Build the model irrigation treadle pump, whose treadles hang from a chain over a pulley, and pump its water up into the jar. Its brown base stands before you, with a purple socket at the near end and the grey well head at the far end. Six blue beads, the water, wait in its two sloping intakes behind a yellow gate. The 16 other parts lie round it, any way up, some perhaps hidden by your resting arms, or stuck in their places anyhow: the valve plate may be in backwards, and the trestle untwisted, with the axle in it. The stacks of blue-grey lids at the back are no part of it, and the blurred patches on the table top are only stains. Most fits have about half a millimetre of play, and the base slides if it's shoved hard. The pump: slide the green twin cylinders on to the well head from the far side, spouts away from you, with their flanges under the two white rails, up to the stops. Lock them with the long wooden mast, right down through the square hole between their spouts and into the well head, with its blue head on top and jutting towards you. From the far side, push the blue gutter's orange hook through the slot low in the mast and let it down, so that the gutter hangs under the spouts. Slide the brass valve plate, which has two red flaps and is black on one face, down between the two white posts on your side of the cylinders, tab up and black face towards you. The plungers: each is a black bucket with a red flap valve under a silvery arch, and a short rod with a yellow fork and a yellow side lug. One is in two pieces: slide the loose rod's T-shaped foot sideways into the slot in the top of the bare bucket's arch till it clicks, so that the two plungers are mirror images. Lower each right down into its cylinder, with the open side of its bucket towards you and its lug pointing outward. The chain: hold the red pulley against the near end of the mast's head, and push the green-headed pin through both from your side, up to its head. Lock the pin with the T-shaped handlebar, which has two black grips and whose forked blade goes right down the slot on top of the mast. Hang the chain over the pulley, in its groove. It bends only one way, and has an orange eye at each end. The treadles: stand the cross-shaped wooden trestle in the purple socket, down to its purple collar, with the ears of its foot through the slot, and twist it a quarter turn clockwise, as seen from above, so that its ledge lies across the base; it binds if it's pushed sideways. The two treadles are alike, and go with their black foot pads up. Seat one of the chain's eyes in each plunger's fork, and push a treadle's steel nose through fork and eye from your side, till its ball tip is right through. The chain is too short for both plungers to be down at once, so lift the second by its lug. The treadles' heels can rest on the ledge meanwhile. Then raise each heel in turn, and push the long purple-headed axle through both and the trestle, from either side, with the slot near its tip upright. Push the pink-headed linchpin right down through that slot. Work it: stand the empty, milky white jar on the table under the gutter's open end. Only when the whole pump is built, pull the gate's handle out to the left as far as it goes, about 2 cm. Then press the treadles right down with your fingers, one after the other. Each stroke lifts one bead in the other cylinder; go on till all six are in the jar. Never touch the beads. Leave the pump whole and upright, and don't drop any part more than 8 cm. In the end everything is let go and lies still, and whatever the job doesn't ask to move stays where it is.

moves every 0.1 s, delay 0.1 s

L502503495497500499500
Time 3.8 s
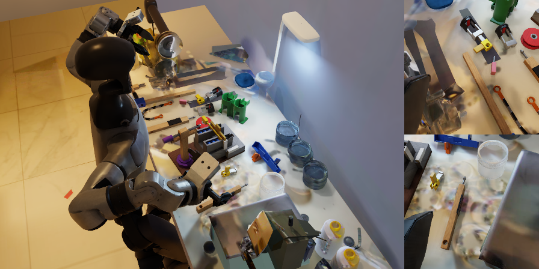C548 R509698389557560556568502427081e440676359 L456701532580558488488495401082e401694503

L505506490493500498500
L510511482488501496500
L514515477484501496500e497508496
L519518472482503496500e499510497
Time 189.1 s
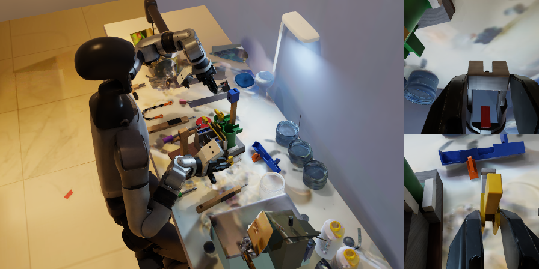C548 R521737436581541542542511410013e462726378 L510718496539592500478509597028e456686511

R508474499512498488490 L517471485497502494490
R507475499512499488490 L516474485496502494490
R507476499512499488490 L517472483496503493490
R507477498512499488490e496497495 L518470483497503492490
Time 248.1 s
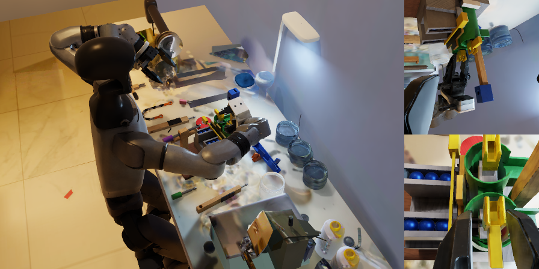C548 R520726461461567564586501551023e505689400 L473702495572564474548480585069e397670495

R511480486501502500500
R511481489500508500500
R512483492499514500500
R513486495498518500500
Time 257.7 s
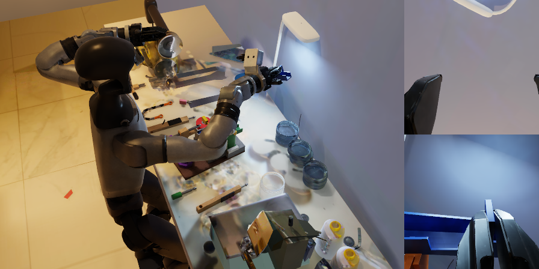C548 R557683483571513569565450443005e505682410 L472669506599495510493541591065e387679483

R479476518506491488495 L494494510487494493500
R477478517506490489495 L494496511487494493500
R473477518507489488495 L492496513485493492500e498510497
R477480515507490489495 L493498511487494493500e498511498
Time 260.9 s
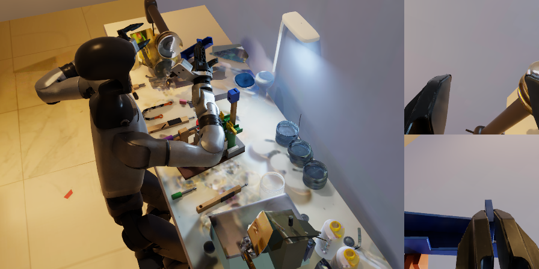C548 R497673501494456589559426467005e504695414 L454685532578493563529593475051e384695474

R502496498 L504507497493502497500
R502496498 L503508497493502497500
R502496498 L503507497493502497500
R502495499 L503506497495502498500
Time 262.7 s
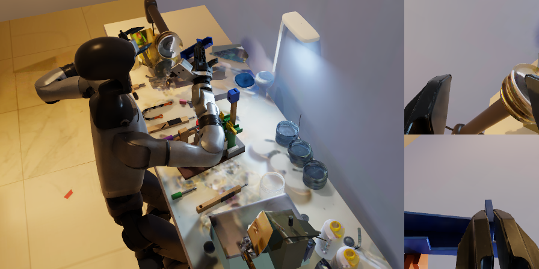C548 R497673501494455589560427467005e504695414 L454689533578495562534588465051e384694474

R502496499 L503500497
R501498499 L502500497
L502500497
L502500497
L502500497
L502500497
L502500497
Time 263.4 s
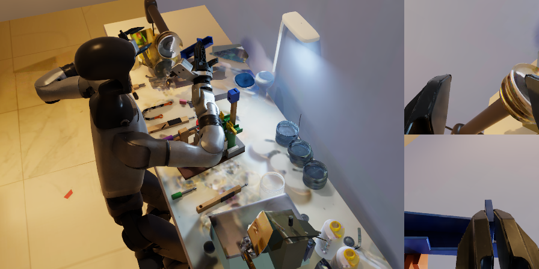C548 R497672500494454589560427466005e504695414 L454689532578495562533588465051e384694474

L502500498
hold
hold
hold
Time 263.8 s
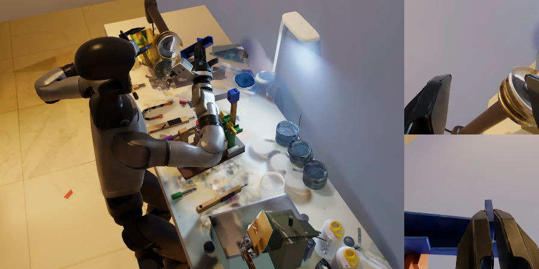C548 R497672500495454589560428466005e504695414 L455689532579495561533588465051e384694474

L502508500492501496500
L504516499485502493500
L506520498481504490495
L507522497480505490495
L508521496480505489500e502504505
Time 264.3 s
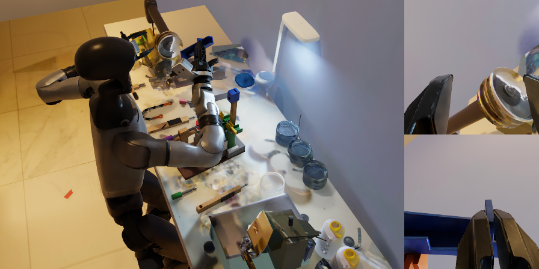C548 R497672500495454589560427466005e504695414 L456693531581498559539577450048e385696474

L509520494479506489500e502502506
L511519493480507489500
L511517492480507488500
L513516491481508488500
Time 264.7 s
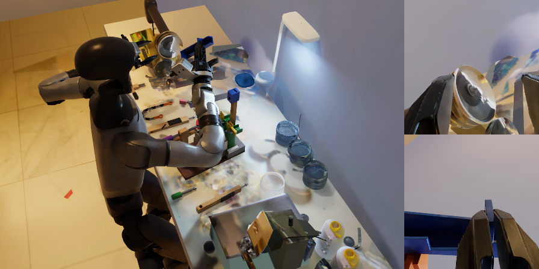C548 R497672500495454589560427466005e504695414 L460700529585500553544557430047e385698476

L513515490481508489500
L514513489482509489500
L515512488482509488500
L515510487483510487500
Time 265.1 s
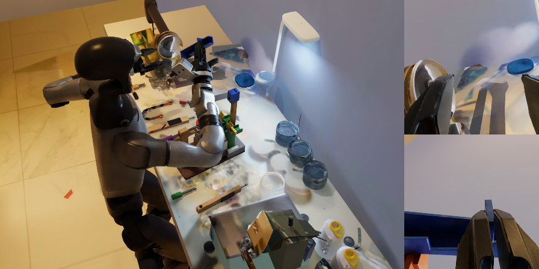C548 R497672500495454589560427466005e504695414 L464705526589499545543533416047e387703478

L515509486483510487500e506510508
L515507486483510487500e506509508
L515505486483511487500
L515503486484511486500
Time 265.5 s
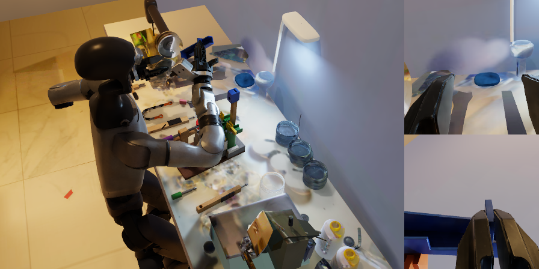C548 R497672500495454589560427466005e504695414 L470709522593493535536508407047e389707480

L515502486484511486500
L514500486485511486500
L513499486485511486500
L512497486485511485500
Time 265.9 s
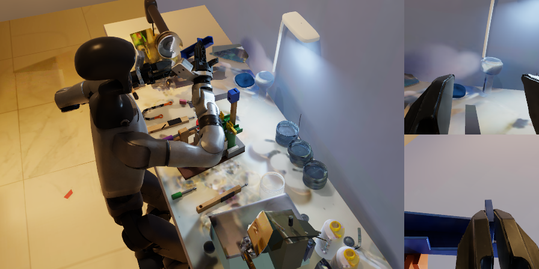C548 R497672500495454589560427466005e504695414 L475709517595482525523485404047e393713482

L512496486485512485500
L512494487486512484500
L511493487487512484500
L510492488487511484500
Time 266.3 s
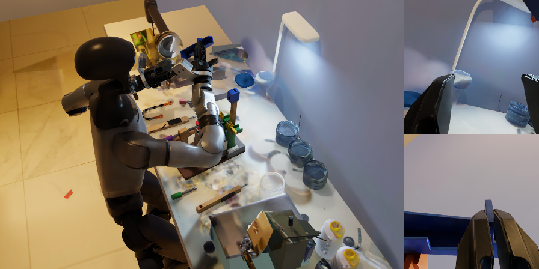C548 R497672500495454589560427466005e504695414 L479708513593468517505466406047e397718482

L509492488487512484500
L508491489487512484500
L507491489487512484500
L506490490487512483500
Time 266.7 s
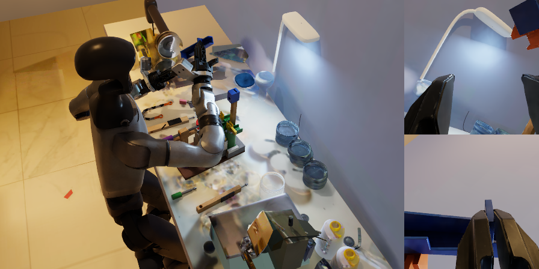C548 R497672500495454589560427466005e504695414 L482706510587453512486452413047e402723482

L505490490488512483500
L504490492488512483500
L503490492488512483500
L502489493488512483500
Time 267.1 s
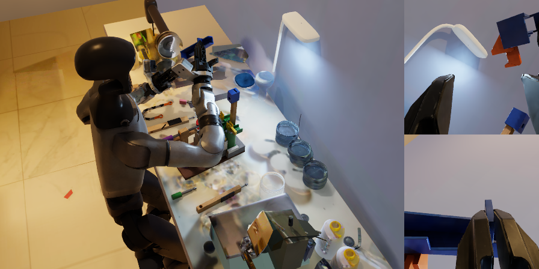C548 R497672500495454589560427466005e504695414 L483703508577437510465445424047e407727482

L501489494489512483500
L500489496489512482500
L500490497489512482500
L499492498489511483500
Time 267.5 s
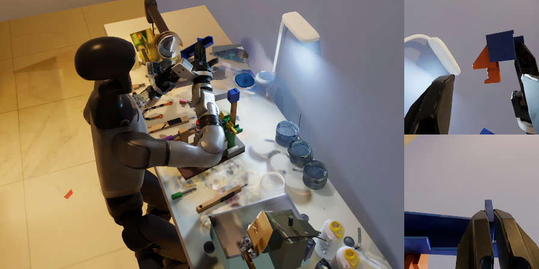C548 R497672500495454589560427466005e504695414 L483699508564424511445445438047e412730482

L499493499490511484500
L499494500492509486500e517509492
L500494500494508488500e517509490
L500495498497505493500
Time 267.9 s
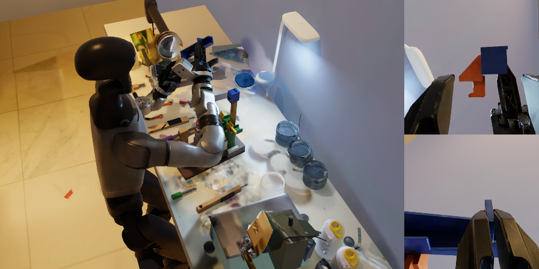C548 R497672500495454589560428466005e504695414 L482698509551415515430449451047e417733481

L501495496501503497500
L501496495501502498500
L502496495501502498500
L502496495501502498500
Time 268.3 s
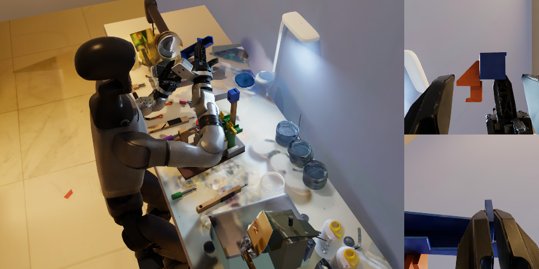C548 R497672500495454589560427466005e504695414 L482698510548414517427450453047e419734479

L502496495502502498500
L502495495502502498500
L502495495501502498500
L502495495501502498500
L502495495502502498500e503500501
L502495495502502498500e502500501
L501495495502502498500e502500501
L502495495501502498500e502500501
L502495495501502498500
L502495494501502498500
L502495494502502498500
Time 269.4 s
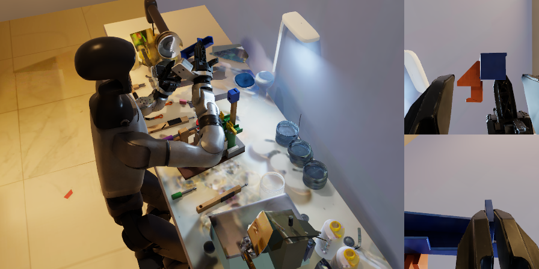C548 R497672500495454589560427466005e504695414 L482698510549414517428450453047e419734479

L502495494502502498500
L502495494502502498500
L502495494502503498500
L502495494502503498500
L502495494501502498500
L502495495501502498500
L502495495501502498500
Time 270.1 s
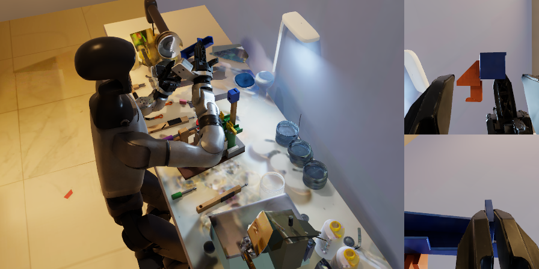C548 R497672500495454589560428466005e504695414 L482698510549414516428450453047e419734479

L502495494502502498500
L502495494502502498500
L505488495501503499500
L508481495500504499500
L509477495500504498500
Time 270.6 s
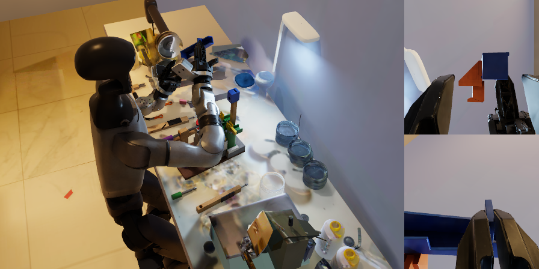C548 R497672500495454589560427466005e504695414 L482698510550415517428449453047e419734479

L508478496501503498500
L508480497501502498500e513504497
L507481497501502498500e515505496
L505486494502502498460
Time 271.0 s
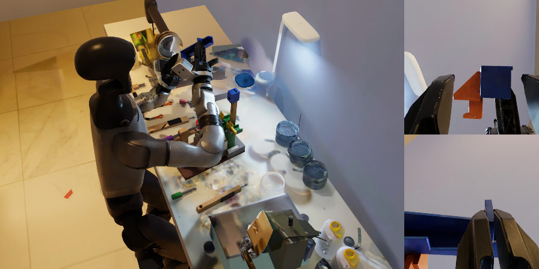C548 R497672500495454589560428466005e504695414 L485692511550415518427447455047e421734480

L503490493504502498460
L503493493503502498469
R498499500 L503494494502502499478
R498499500 L503495494502502499478
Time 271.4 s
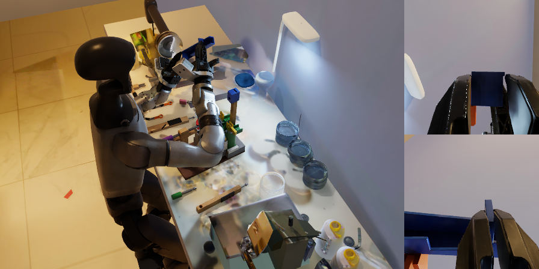C548 R498672500496454589559427465005e504695414 L485690511550415517427448455023e423735479

R498499500 L503495494502502499478
R498499500 L503495494502502498490
R498499500 L503495495
R498499500 L503495495
R498499500 L503495494
R498499500 L503495495
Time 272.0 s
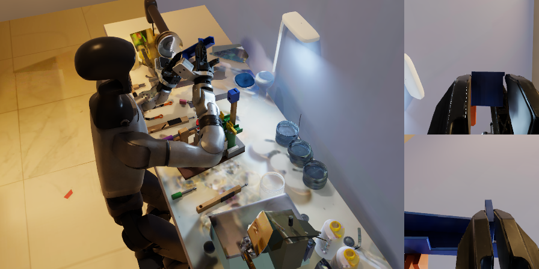C548 R498672500496454589559427465005e504695414 L485690511549415517427449455023e423735479

R498499500 L503495494
L503495494
L503495495
L503495494
L503495494
L503495494
L503495494
L503495495
L503496495
R499501501 L502497495
R499502501 L502497496
L502497496
L502497496
L502497496
L502497496
L501498496
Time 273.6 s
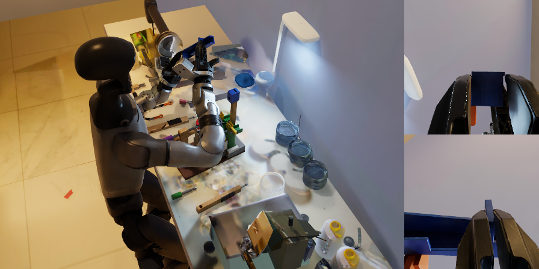C548 R498671500496453588559428465005e504695414 L485690511548414517426450455023e424735479

R499502501 L501498496
R499502501 L501498497
R499502501 L501499497501501500514
R499502501 L501499497501501500507
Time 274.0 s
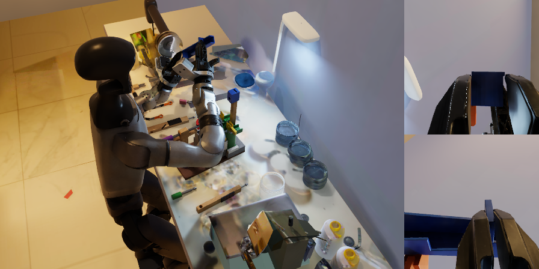C548 R498671500496453588560428465005e504695414 L486689510548414516426450455023e424735479

R499502501 L501499497
R506499499
R506499499 L499500502
R505499499 L498500502
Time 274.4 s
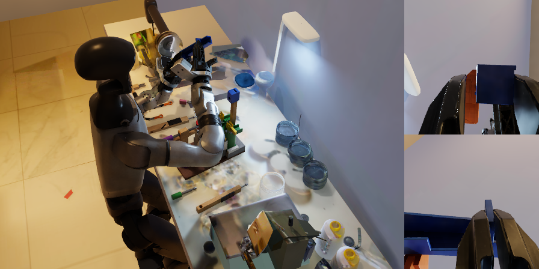C548 R496672501493454589560427467005e504695414 L486689509549414514425450456029e424735480

R505499499 L498500502
R505499499 L499500501
R505499499 L499500500501500501500
R505499499
R504499499 L499500499502501501500
R504499500 L499500499502501501500
R503500500 Le502502495
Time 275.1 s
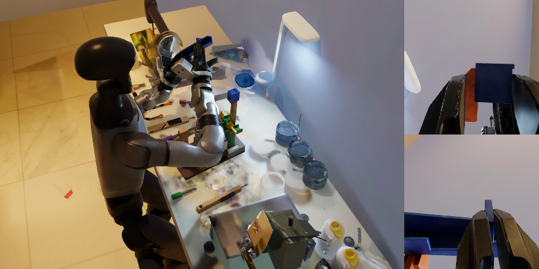C548 R497672500494454589560427466005e504695414 L487689508551415512426450456029e424735480

R502500500 L498501500502501501500e503502494
L498501501
hold
L499501502
